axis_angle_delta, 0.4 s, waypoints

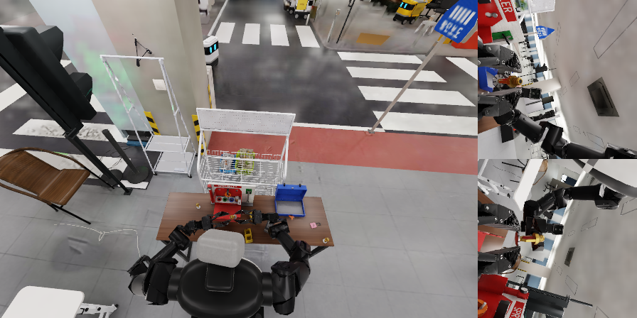R 373 -30 241, -13 97 21, 94 6 34, 29. L 354 8 284, 21 -94 27, -93 -28 -25, 28. Camera -45 -56 1357, 62 2 -79, 5 -100 1

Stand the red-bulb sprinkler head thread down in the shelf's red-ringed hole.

right position: -1.7 0.5 0.9; rotation: -0.51 -0.86 0.07 6.7; gripper: 0.0
left position: 1.9 11.5 -1.8; rotation: 0.40 0.58 0.71 14.9; gripper: 2.8
